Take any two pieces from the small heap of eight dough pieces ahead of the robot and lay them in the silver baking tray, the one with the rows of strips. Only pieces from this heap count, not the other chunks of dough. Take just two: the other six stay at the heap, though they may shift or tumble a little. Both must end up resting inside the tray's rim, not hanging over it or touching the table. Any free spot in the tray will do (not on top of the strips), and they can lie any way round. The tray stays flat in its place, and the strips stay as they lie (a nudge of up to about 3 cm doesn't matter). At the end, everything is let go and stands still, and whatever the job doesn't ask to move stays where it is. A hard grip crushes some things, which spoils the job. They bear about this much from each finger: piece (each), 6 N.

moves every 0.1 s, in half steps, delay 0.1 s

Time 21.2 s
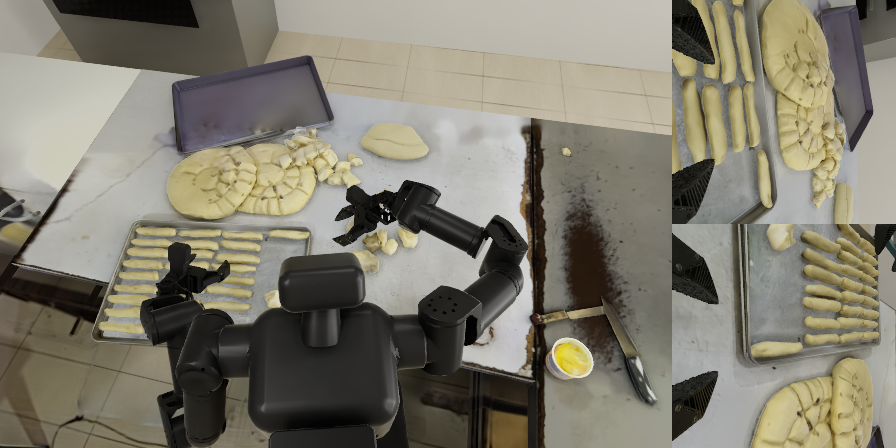C559 R492791417429570505510503599073e594722354 L400777391517560578598501478095e412764271

R638534491501492469500e536496462
R632526489501494469500e533494465
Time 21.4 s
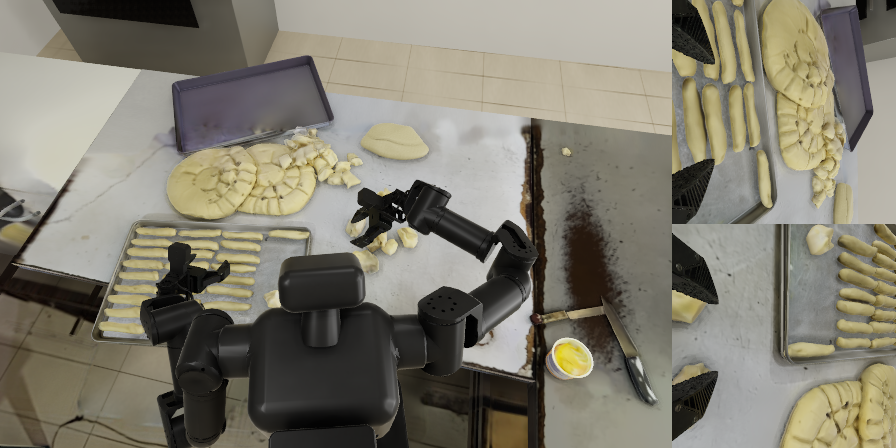C559 R506795417438578503506500600073e598722350 L400777391517560578598501478095e412764271

R624518492500498470500e529492467
R614514488498498472500e526492470
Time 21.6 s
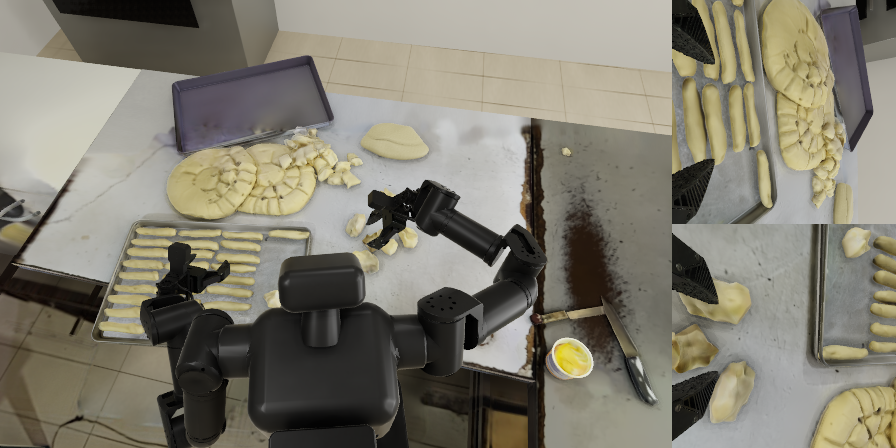C559 R520797416447585503504499600073e601721347 L400777391517560578598501478095e412764271

R601510491499500477500e522492474
R586506490499500480500e520492477
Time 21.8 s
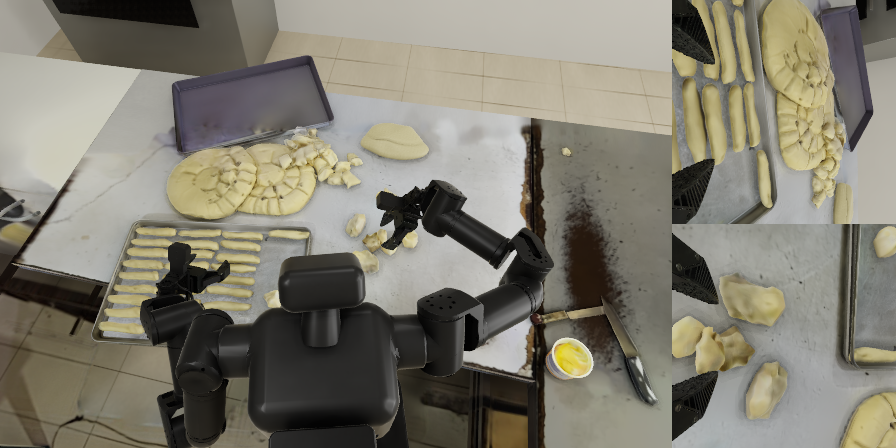C559 R531798415455590502503499600073e603720344 L400777391517560578598501478095e412764271

R572504491499500483500e515492483
R549500493498500487500e511496488
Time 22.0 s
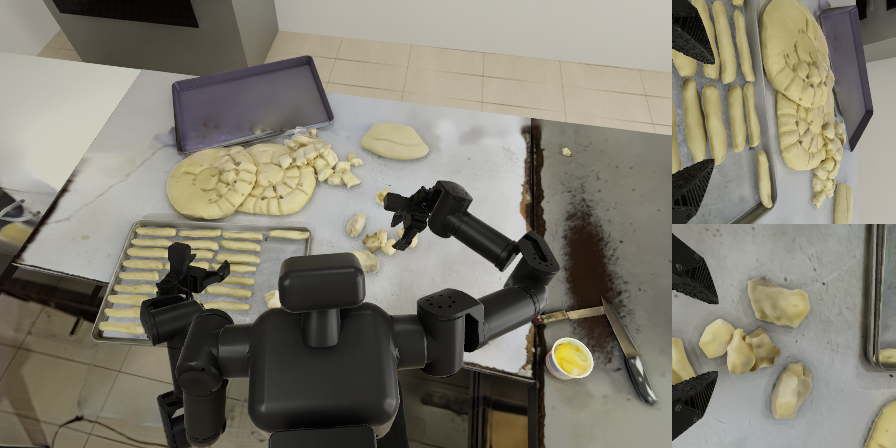C559 R540799414462592502503499600073e605719342 L400777391517560578598501478095e412764271

R529500494498502493500e505498494
R510502498e503500497
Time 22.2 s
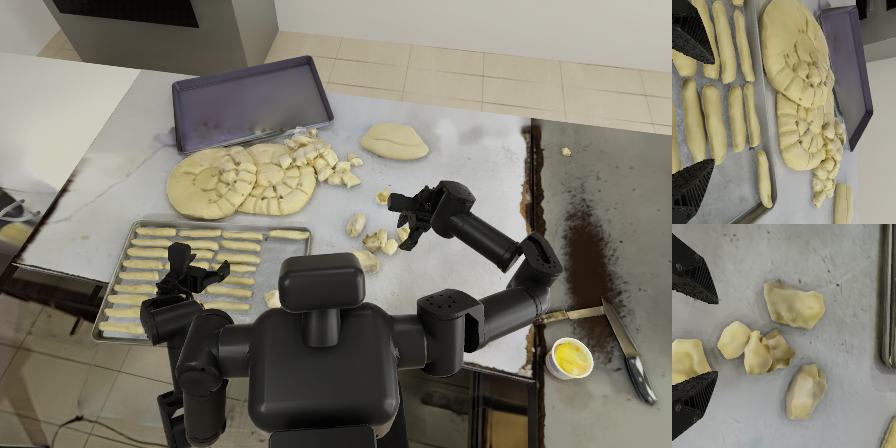C559 R544799414465594501503500600073e606719341 L400777391517560578598501478095e412764271

R504502498
hold
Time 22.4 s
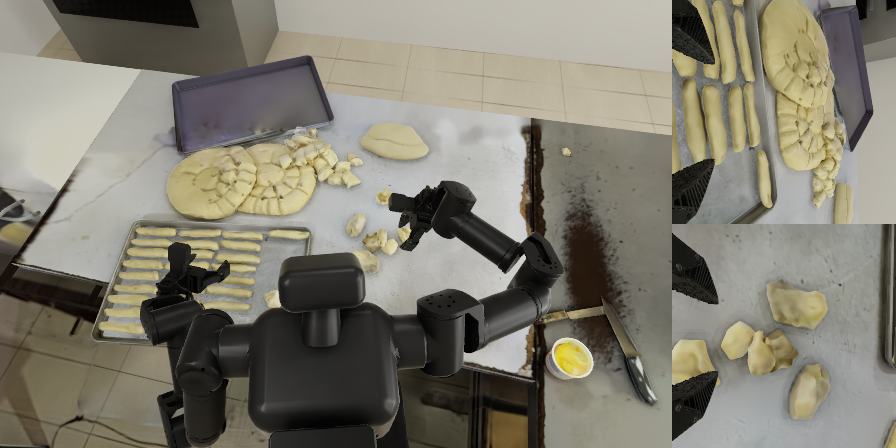C559 R545799414466594501504500600073e606719340 L400777391517560578598501478095e412764271

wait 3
R496512502500502500500
R492524503500506500500
